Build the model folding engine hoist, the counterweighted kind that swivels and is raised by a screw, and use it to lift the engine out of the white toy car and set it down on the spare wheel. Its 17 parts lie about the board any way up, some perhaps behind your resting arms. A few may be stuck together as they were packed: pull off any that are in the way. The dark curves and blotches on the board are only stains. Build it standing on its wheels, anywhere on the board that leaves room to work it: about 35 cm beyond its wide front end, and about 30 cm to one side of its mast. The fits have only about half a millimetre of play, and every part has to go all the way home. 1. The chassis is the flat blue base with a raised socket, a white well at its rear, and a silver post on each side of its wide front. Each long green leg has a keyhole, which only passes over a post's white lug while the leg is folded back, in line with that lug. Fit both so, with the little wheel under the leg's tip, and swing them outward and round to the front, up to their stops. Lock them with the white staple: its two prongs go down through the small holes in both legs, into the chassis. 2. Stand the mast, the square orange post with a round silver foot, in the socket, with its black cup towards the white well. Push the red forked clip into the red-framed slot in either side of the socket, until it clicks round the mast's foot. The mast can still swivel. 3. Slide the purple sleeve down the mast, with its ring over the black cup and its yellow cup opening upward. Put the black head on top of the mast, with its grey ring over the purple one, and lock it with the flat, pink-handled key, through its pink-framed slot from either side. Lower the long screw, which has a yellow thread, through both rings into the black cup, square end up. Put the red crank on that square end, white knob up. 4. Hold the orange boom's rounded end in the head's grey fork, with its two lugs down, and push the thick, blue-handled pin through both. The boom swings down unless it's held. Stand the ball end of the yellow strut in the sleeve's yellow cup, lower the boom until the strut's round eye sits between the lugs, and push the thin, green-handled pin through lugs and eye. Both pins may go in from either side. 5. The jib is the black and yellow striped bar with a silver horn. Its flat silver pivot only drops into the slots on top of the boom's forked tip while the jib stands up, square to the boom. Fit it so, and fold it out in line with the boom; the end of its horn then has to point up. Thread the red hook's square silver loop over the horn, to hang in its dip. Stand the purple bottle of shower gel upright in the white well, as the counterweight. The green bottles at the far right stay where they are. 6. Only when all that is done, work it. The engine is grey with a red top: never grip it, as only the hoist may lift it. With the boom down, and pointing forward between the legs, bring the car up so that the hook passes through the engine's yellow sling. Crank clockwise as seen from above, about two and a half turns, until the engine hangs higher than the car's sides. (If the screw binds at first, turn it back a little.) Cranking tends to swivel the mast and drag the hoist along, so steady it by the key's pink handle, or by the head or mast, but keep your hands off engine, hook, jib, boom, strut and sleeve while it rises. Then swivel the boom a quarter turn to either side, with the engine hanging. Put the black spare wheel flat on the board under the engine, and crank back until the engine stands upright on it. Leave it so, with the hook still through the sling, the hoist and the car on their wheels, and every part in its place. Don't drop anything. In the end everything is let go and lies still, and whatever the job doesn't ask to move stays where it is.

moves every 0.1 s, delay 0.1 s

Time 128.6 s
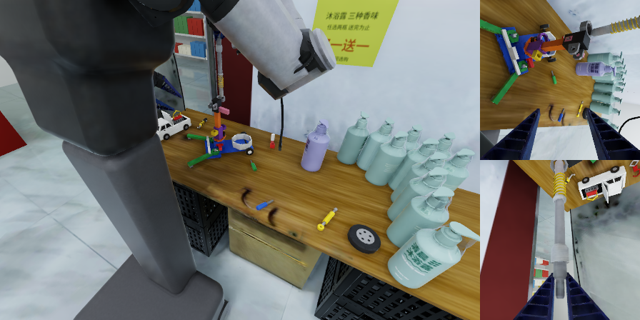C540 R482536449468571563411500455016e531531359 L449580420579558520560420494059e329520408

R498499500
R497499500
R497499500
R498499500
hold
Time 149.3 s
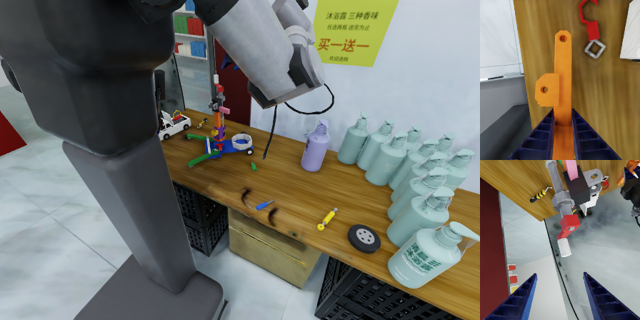C540 R490561453437565542430475433059e527536358 L413627426489599504562504579022e360550400

R502501501 L543453493487515469490
R501502499 L544452489490514467490
R501502499 L544451491494512466490
R501502499 L544450488497510465490
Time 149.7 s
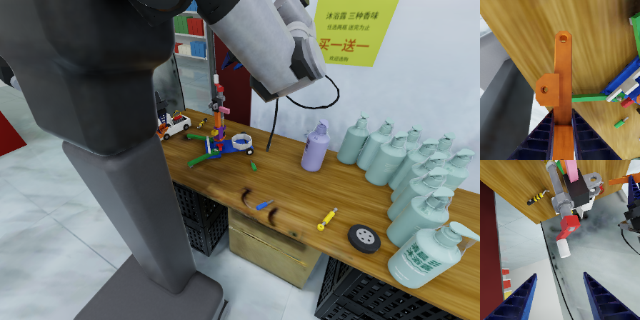C540 R490561453436565541431475432059e528534360 L433608421535592485575482564022e351545400

R501502499 L543450489499508465490
R501502499 L542449488502505465490
L541449490504501465490
L540451490505498465490
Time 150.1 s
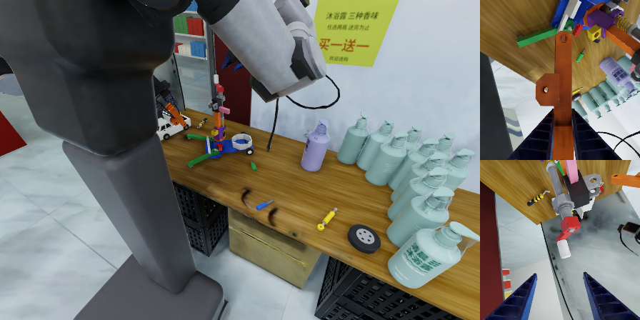C540 R490561453436566541431475432059e528534360 L451586416576563482560443555022e347545391

L538454493505496466490
L530472501503497476490
L523490508502497486490e522512489
L513498507501498493490e515508495
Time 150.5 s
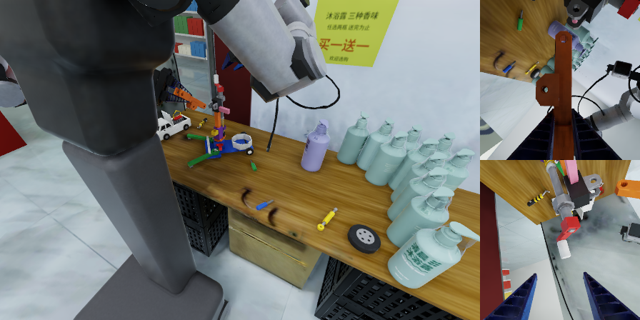C540 R491561453436566541431475432059e528534360 L464573416594533489534422552022e350547381

L504499503
L500500502
hold
hold
